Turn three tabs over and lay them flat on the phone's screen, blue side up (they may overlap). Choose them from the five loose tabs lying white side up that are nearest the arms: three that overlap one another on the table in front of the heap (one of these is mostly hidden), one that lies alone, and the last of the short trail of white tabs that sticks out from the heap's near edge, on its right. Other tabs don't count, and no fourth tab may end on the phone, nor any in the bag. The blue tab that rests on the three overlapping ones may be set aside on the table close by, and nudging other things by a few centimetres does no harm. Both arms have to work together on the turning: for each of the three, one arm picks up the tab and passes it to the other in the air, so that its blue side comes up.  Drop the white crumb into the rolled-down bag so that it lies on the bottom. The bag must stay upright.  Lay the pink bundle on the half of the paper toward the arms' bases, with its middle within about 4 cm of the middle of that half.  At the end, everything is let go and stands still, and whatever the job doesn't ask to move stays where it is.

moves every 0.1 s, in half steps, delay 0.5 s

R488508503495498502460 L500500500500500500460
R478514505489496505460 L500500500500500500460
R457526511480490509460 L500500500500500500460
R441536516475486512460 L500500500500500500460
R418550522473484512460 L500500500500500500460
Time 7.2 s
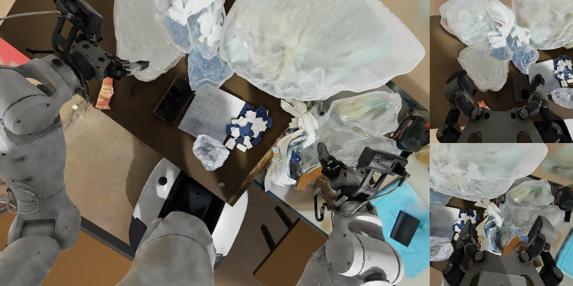C596 R582625235520561577597501474121e550615118 L450620295551561561577499436121e403609186

R403562524470484511464 L500500500500500500466
R392572518467484510480e509500553 L500500500500500500482
R388576516467486510492e507498554 L500500500500500500493
R393580507467490509500
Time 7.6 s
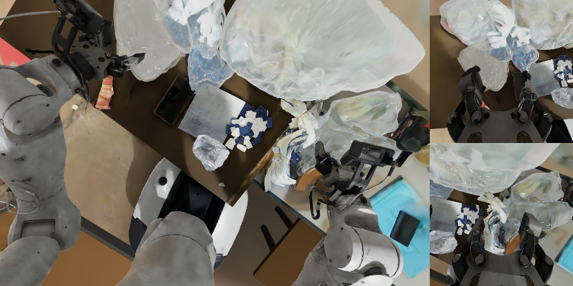C596 R576629235513570570598503478071e551616122 L450620295551561561577499436071e403609186

R395578502467496509500
R400574493467504510500
R406570488469510510500
R431564479475514503500
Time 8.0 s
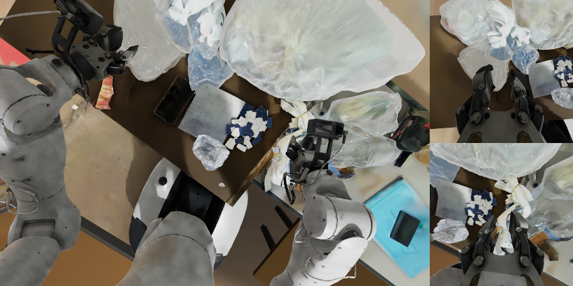C596 R556643239500584554599508487030e551616133 L450620295551561561577499436031e403609186

R436558474479516503500e497496523
R438550469488518503500e487502500
R448542469497518499500
R453532464500514500500
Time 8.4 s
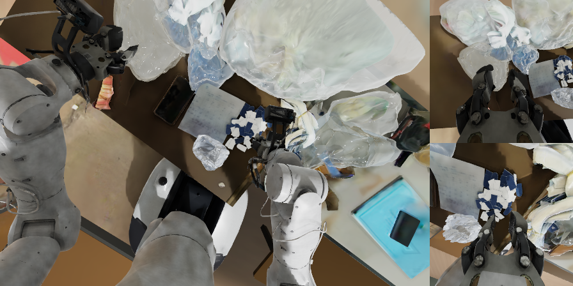C596 R535658238493594533598513484029e549616142 L450620295551561561577499436031e403609186

R454526462498510501500
R464516470
R471510474
R481504482
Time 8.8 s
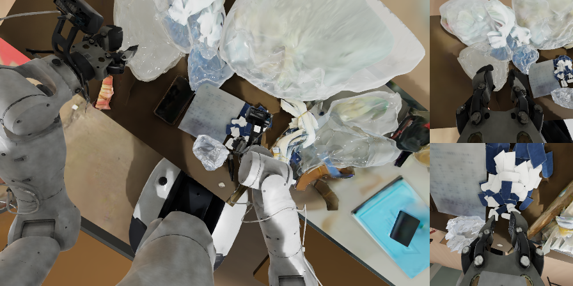C596 R523669233495597523594512469029e550615146 L450620295551561561577499436031e403609186

R487502486e474504481
R494502492e476504487
R493502494
hold
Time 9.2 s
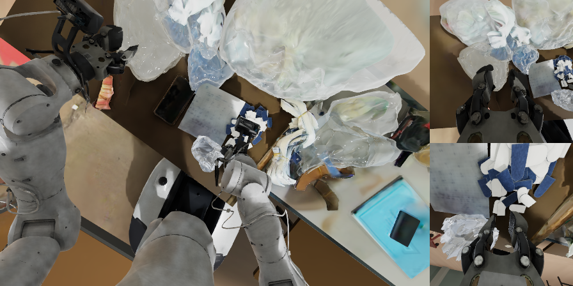C596 R515673227496597522592512463029e545616141 L450620295551561561577499436031e403609186

hold
hold
hold
R504504505
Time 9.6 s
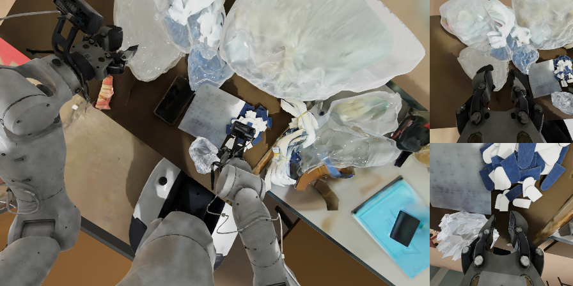C596 R513674225496597523592512463029e542617138 L450620295551561561577499436031e403609186

R506508508
R507510510
R505508511500498500500
R503508507
R504510505e483502497
R501510502e481502493
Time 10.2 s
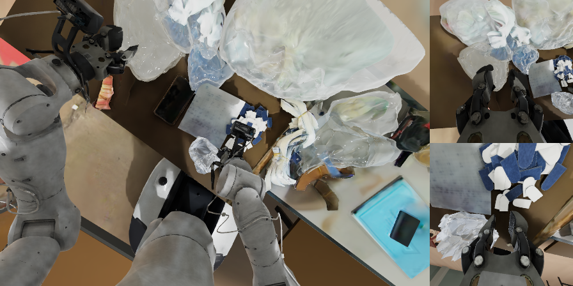C596 R513674225496597522592512463029e542617138 L450620295551561561577499436031e403609186

R499510498
R499506498
R500504500
R500504500
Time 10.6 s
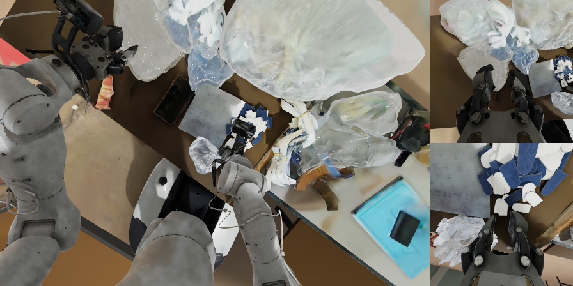C596 R514676226496597522593512464029e542617139 L450620295551561561577499436031e403609186

R500506500
R500506500
R499506498
R501506497
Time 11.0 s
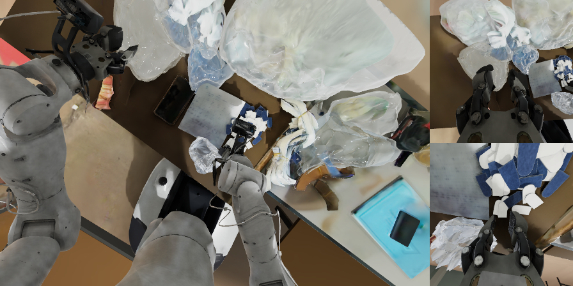C596 R514677227496597522593512464029e539617138 L450620295551561561577499436031e403609186

R500500500
hold
hold
hold
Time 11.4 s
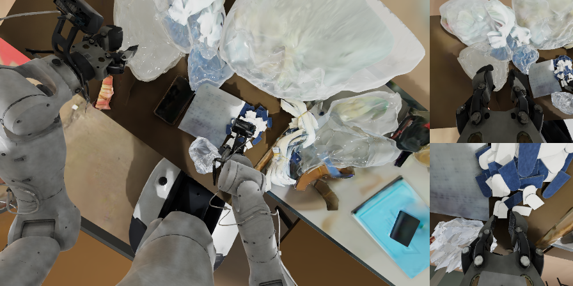C596 R514678227496597523593512464029e539617138 L450620295551561561577499436031e403609186

hold
R500502500500500500495
R500502500500500500495
R500502500500500500495
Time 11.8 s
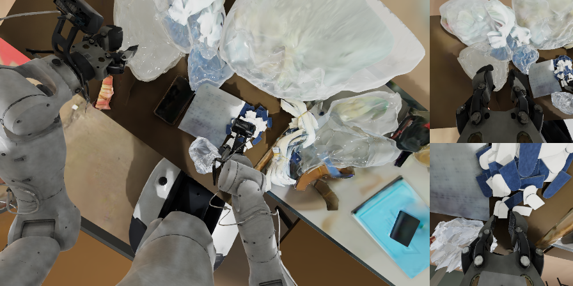C596 R514678227496597523593513464029e539617138 L450620295551561561577499436031e403609186

R500502500500500500495
R500502500500500500495
R500500500500500500495
R500500500500500500495
R500500500500500500495
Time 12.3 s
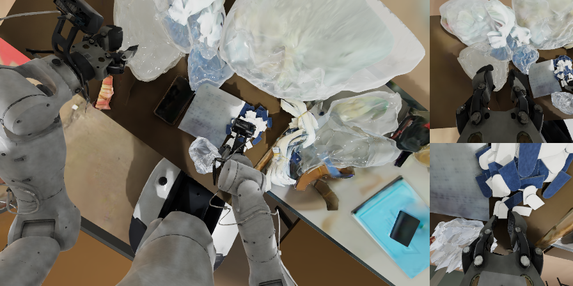C596 R514678227496597522593512464025e539617139 L450620295551561561577499436031e403609186

R500500500500500500495
R500500500500500500495
R498494496500500500495
R497490493500500500508
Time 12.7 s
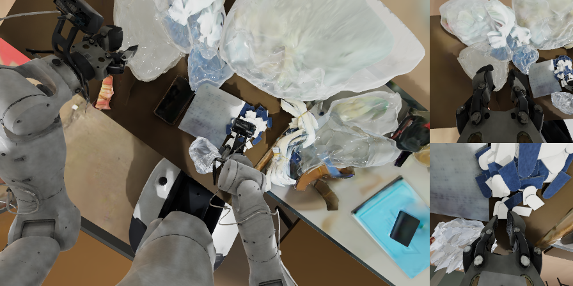C596 R514678227496597522593512464019e539617139 L450620295551561561577499436031e403609186

R498482495 L510504489493506494500
R498478496 L518506476489510490500
R500460500509496509500 L534512458480520480500
R499444503517492519500e511502462 L548518441471528474500
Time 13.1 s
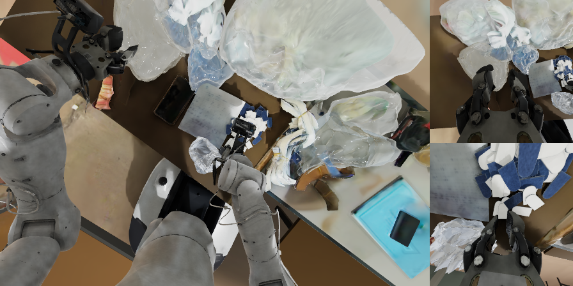C596 R514678227496597522592512464017e539617139 L450620295551561561577499436031e403609186

R503434503528490531500e517500437 L557526428465530472500
R501430502535488543500 L565524422464532470500e462484508
R509430505537488547500 L574526416464534468500e456480514
R507432506537486547500 L569534416463534471500
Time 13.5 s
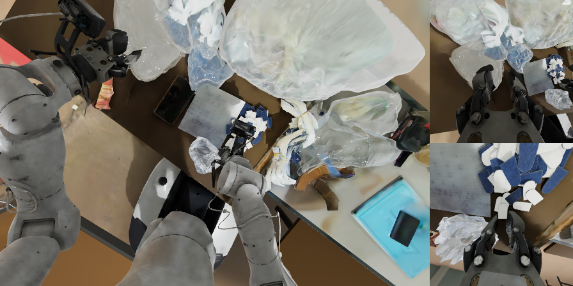C596 R513674226494597523593514465017e540617137 L454620291559560553572490432031e403609186

R510432513537486547500e520492458 L576532415462534469500
R509436516537488547500e520494476 L577524419464534468500e493492532
R506440523537488547500 L583520422464534468500e496490544
R500442524535486548500 L580524424463534471500
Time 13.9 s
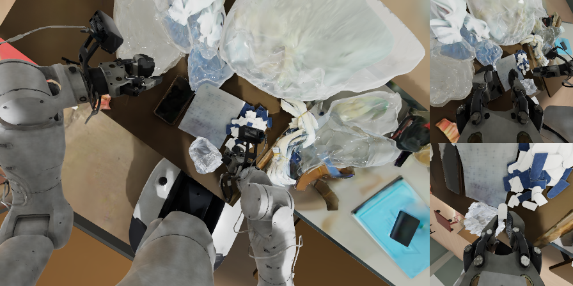C596 R511660227466585540588544480017e543617126 L467623276582553523549458424031e399608188

R491450533535486548500 L573518438464534470500
R482454539537486547500 L566510452466532469500e543496566
R476472533532486542500 L549506473475522479500e526488563
R474486529527488536500 L531512481484516490500
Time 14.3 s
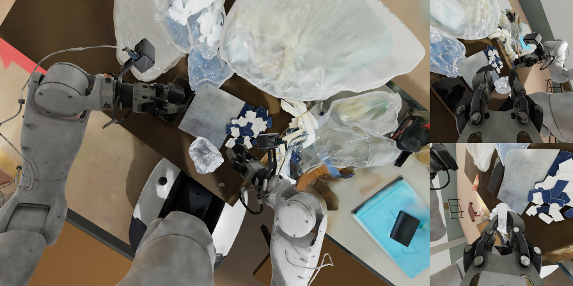C596 R510645230435553554566574507017e546616120 L483627259594533490517430431031e398606193

R476496520514492522500 L514506492493508494500
R482500513505496511500 L508502499
R491498504504498505500 Le484488518
R494500501 Le483488516
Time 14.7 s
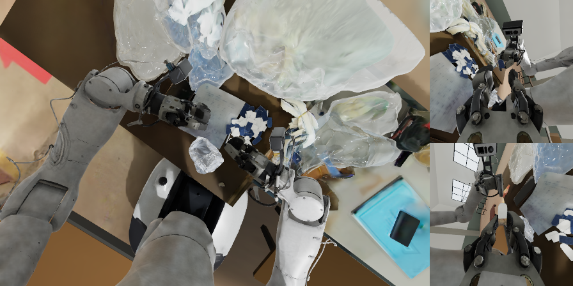C596 R507634236417512555535587535017e545617125 L497629248593505464485415450031e404606203

L497504497
hold
hold
hold
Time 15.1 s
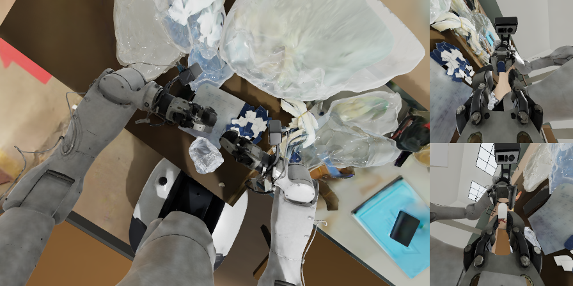C596 R503633239414494551521587546017e544617133 L500630246591500459479413455031e407605207

hold
hold
hold
hold
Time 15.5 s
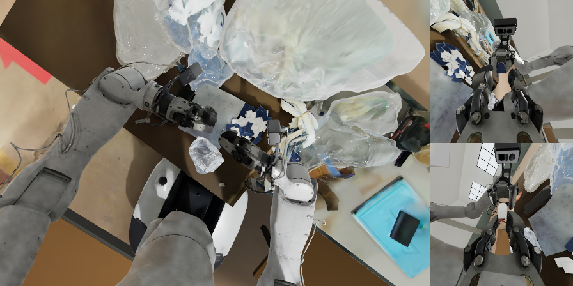C596 R503633239414493551520586546017e543617133 L500630246591500459479413455031e405604209

hold
L514500496
L529500491
L532498488
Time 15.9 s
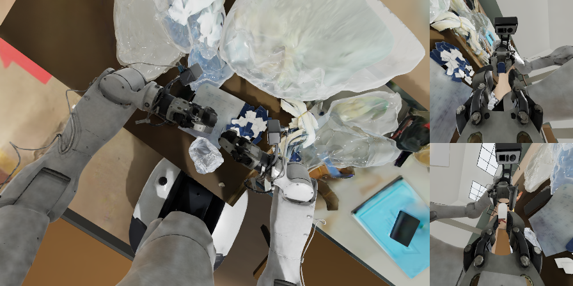C596 R503633239414493551520586546017e543617133 L500630246591500459480413455031e405604209

L525498488e497492512
L515498493e490488518
L506502493
L504500498501502502495
L502500499500502500495
L502500499500500500495
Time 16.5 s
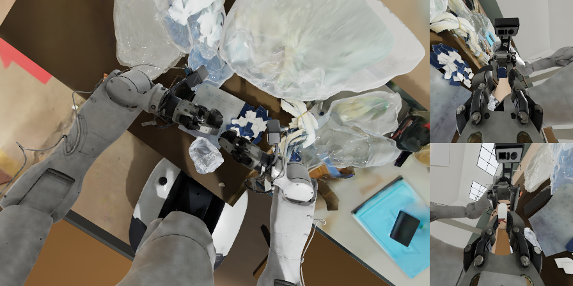C596 R503633239414493551520586546017e543617133 L504630244591500459479413455031e406604209

L500504500500500500495
L500502500500500500495
L499502498500500500495
L502500499500500500495
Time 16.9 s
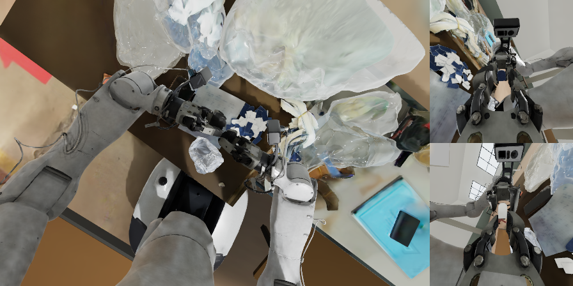C596 R503633239414493551520586546017e543617133 L506630244591500458479413455028e405603211

L500500500500500500495
L500500500500500500495
L500500500500500500495
L500500500500500500495
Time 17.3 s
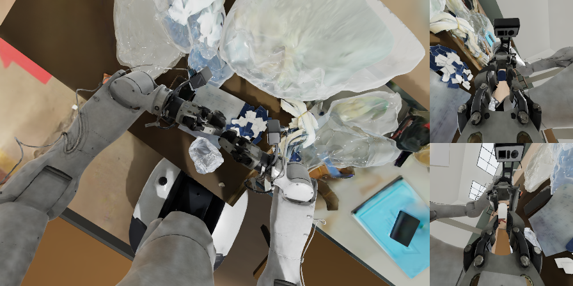C596 R503633239414493551520586546017e543617133 L506630244591500458479413455021e405603211

L500500500500500500495
L500500500500500500495
L500500500500500500508
hold
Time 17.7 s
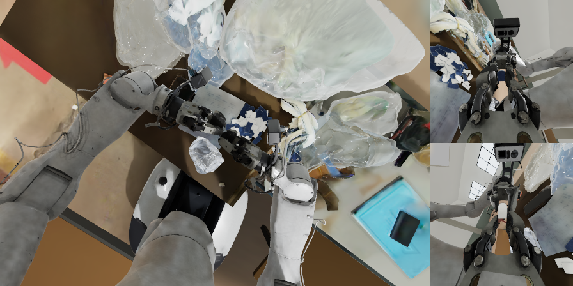C596 R503633239414493551520586546017e543617133 L506630244591500458479413455016e405603211

hold
hold
hold
hold
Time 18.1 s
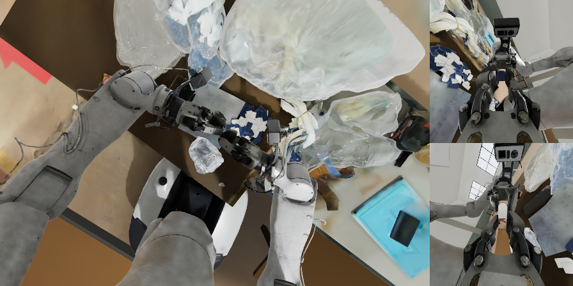C596 R503633239414493551520586546017e543617133 L506630244591500458479413455016e405603211

hold
hold
R500500500500500500514
R500500500500500500512
R500500500500500500507
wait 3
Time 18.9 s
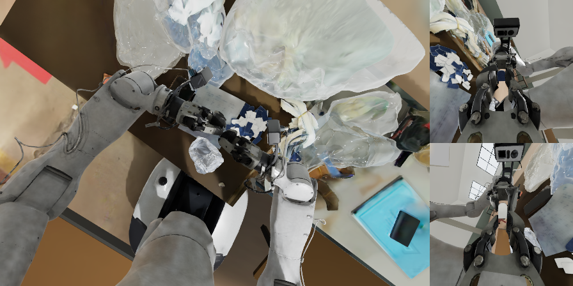C596 R503633239414493551520586546019e543617133 L506630244591500458479413455016e405603211

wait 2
R507500497 L493500503
R513500494 L484500507
R526504490497498488500 L468506517509502509500
R535508486496496477500 L458510524515506519500
R547514483496494462500 L446512536527512530500e457456546
R553520482493494451500e569486482 L438516543537516538500e455444556
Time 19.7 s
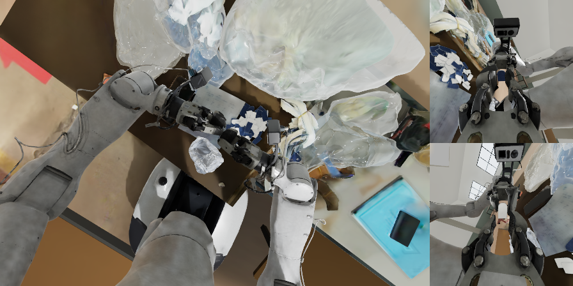C596 R503633239414493551520586546028e544617133 L506630244591500458479413455016e405603211

R558526482494492443500e577480485 L435528550542518544500
R553536480494490439500 L437532551542520544500
R547542483492490440500 L442540551542520544500
R544544485493490442500 L445544554544518544500e489452544
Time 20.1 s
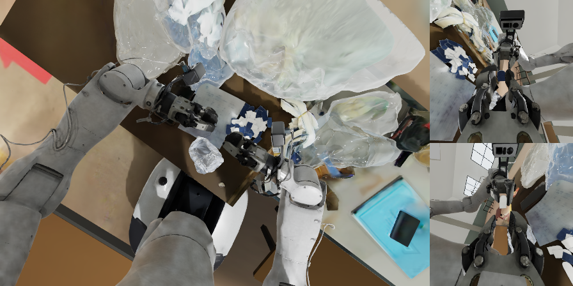C596 R507634237412504548528585545028e548617132 L499632247589512456486415449016e401600214

R539550489493488442500e552478514 L454552548541518543500e494456540
R533554490493488442500e550476519 L453560546542520544500
R530556493492490440500 L465566538542520544500
R523558492491490442500 L472568535542518544500
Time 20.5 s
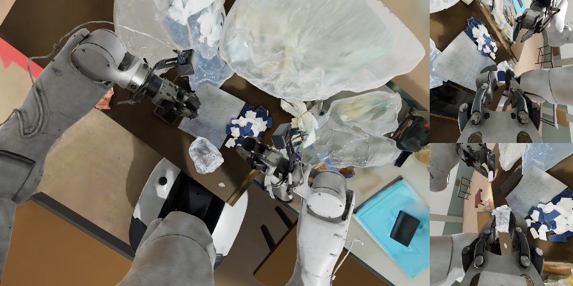C596 R518642233419542542558570542028e560614130 L486639256573551454502432427016e396591223

R515556495492488444500 L483566521540520543500e526494519
R512554497492488444500e513490547 L488564517539520542500e529496520
R504548500494490454500e512488545 L493556510531518534500
R506544499494492463500 L499550503523512527500
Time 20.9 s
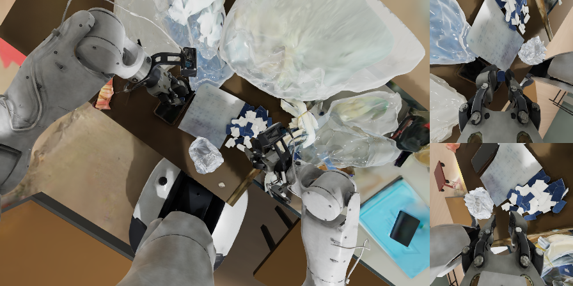C596 R527653230442574533579542544028e568610132 L475652267545584468510460409016e396584230

R504538498497496479500 L498542501514506516500
R498530501499498492500 L499536498505504506500
R504522500e513492509 L496528500
R500516500e518490510 L498522496e505494506
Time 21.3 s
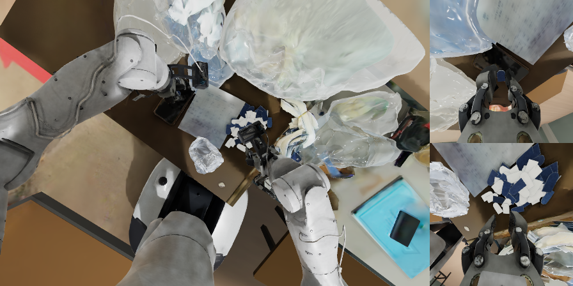C596 R530665229474593525587511548028e570609139 L470665272513599491505491401016e401584233

R505506502 L498510496e501492508
R504504500 L497502503
L495500504
hold
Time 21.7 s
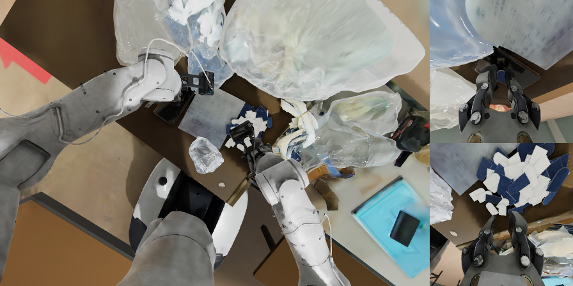C596 R531672229486596523586501550028e569609143 L470673273503600500501500400016e405587233

hold
hold
hold
hold
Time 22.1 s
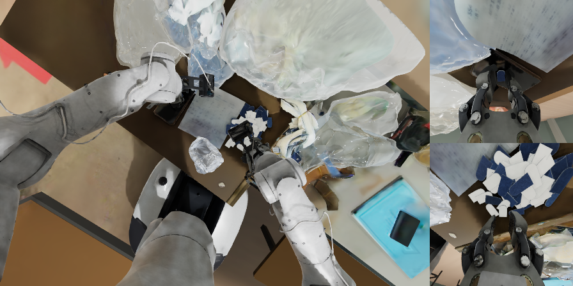C596 R531673229487597523586500550028e571607144 L470675273503600500501500400016e406586233

hold
R500510500 L501498502500500500514
R498520501 L500498500500500500511
R499520498 L500500500500500500507
R497516497
R497510499
R497506499e510492507
R496504500500500500495e512490508 L502492499
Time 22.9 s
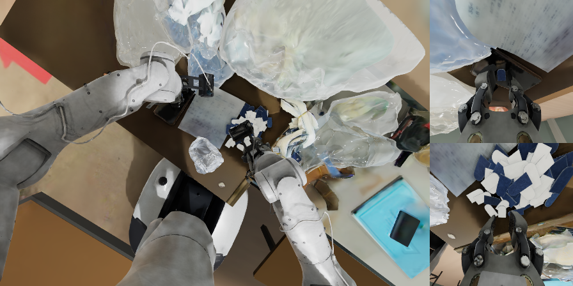C596 R531675229487596523587500550028e571607144 L470675273503600500501500400023e406586233

R503502501500500500495 L500486500e494484511
R500500500500500500495 L502470499494496496500e491478515
R502500499500500500495 L501456502489494494500
R500500500500500500495 L504442500477488488500
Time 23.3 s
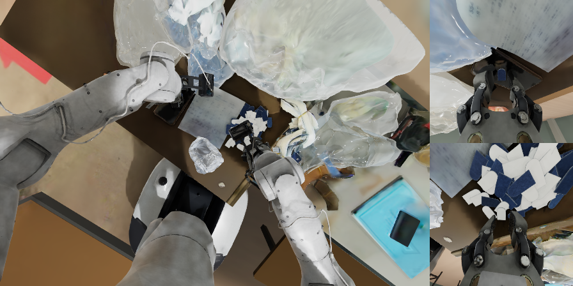C596 R531677229487596523587500550028e571607145 L469675273503600500501500400026e406586233

R500500500500500500495 L510432498466484483500
R500500500500500500495e511492506 L510426498460478479520
R500500500500500500495e512490508 L513424494454474477520e497466521
R502500499502500499495 L517426488452474476513e498466521
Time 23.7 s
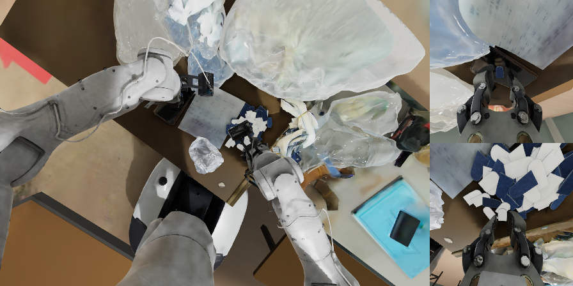C596 R531678229486596523587501550022e572606145 L470671272504600496503496400026e405583235

R498500501500500500495 L516432486452474478500
R499496498500500500495 L524440476452474478500
R500490500500500500508 L532444468450474477500
R500478500 L541452459449476475500e505500502
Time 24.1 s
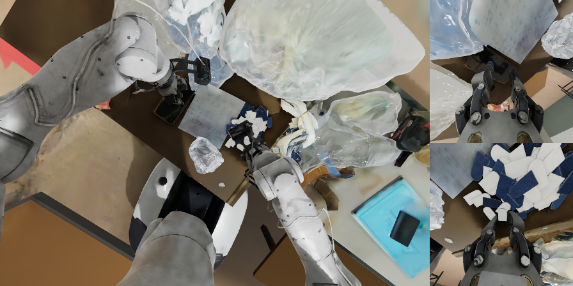C596 R531678229486596523587501550017e573606146 L473657268520593470513467406038e404580237

R498468501 L540460458450476477500e502502499
R496444506514496511500e537478485 L544470456451476479500
R492424506523492521500e551472463 L547476454448476478500
R492416506535488528500 L546486452448476478500
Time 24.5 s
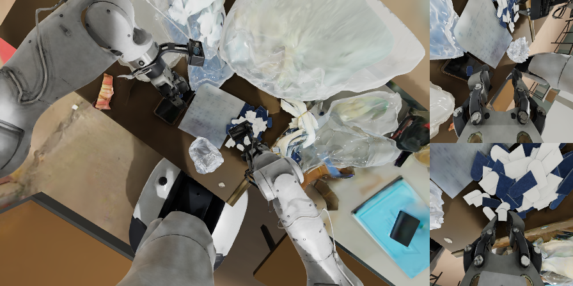C596 R531677229487596523587500550016e574605146 L478643263544571445519433428046e404576240

R478412510543484537500 L544492456450476477500
R473418504544482539500 L537498466459480482500
R468420508544484539500 L531502471466486487500e513522485
R458426510542484540500 L523500483481490491500e507506497
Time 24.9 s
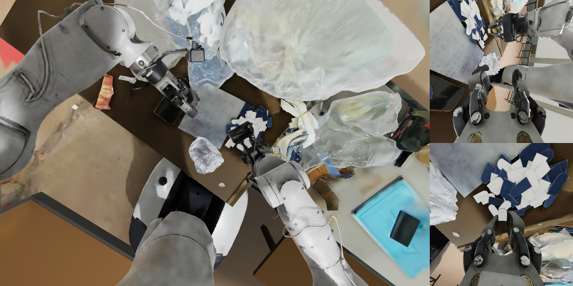C596 R530669229481594528586502552017e578603143 L488633255565538434514409461046e405579238

R452432515542482540500 L513508485493498499500
R446442522542484540500 L508500494
R444452528542484540500 L505498496
R443468528539484537500
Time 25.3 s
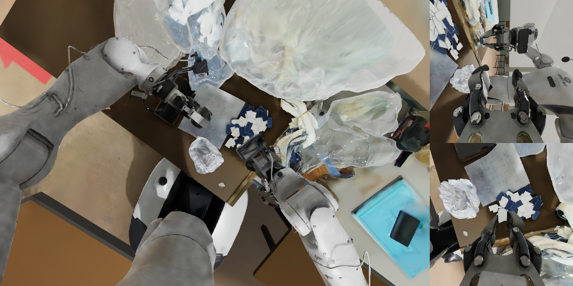C596 R524651232453573550577506563017e586598131 L496630247578506438503400494046e407587233

R449484528534486535500e449542532
R463496521522492523500e458532528 Le501488511
R477500517510498513500 Le499486512
R489500509504498505500
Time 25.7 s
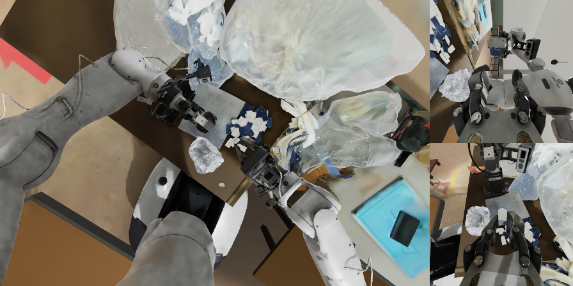C596 R514636237429536561566504575017e585598126 L499631245580500440500400500046e408587233

R495500502
hold
hold
hold
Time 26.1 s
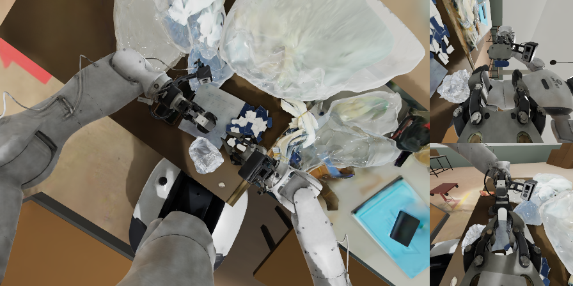C596 R505633242420508559559500581017e577605131 L499631245580500440500400501046e408587233

hold
hold
hold
hold
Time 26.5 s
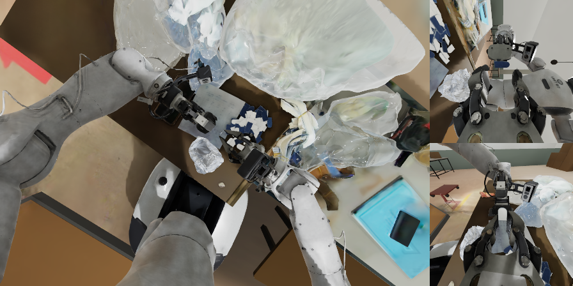C596 R504633242419507559559500581017e576606132 L499631245580500440501400500046e408586234

L513500490
L524498480
L525498478
L519500483
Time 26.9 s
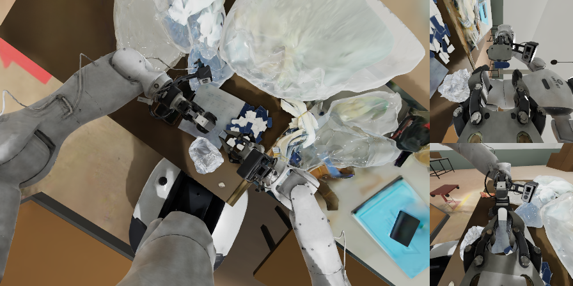C596 R504633242419507558559499581017e576606132 L499631245580500440501400500046e408586234

L512502488
L508502490
L504502494498500501495
L502502495498500501495
L500502496500500500495
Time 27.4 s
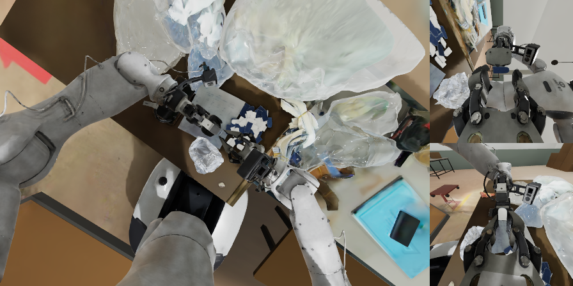C596 R504633242419507558559499581017e576605133 L503630243580500441500400500046e408586234

L498504496500500500495
L499504498498500501495e502494505
L499502498500500500495e502494505
L498500501502500499495
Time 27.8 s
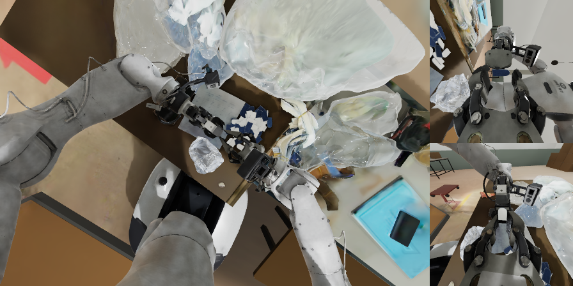C596 R504633242419507558559499581017e576605133 L505630242580500441500400500044e408586234

L499500503500500500495
L500500500498500501495
L500500500500500500495
L500500500500500500495
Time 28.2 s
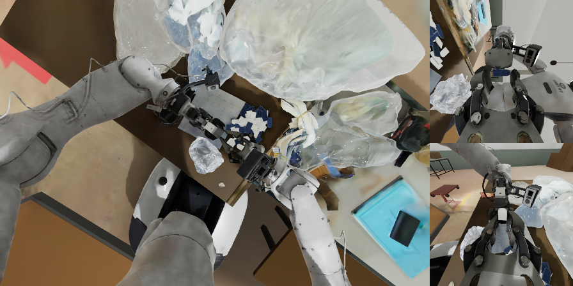C596 R504633242419507559559499581017e576605133 L505630241580500440500400501037e408586234

L500500500500500500508
hold
hold
hold
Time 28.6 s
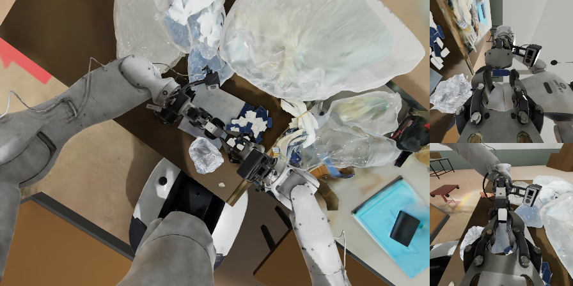C596 R504633242419507558559499581017e576605133 L505630241580500440500400501034e408586234

hold
hold
hold
hold
